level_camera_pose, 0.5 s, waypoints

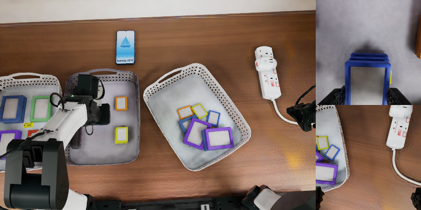R 391 644 241, -25 82 52, 95 11 28, 88. L -209 869 289, 0 98 20, 100 -1 5, 38. Camera 905, 0 93 36, 100 1 0
R598661310475582552595511528088 L448717322500598520600499505038

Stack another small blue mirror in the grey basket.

R598661310476582552595511528088 L448714324500598520600499505055
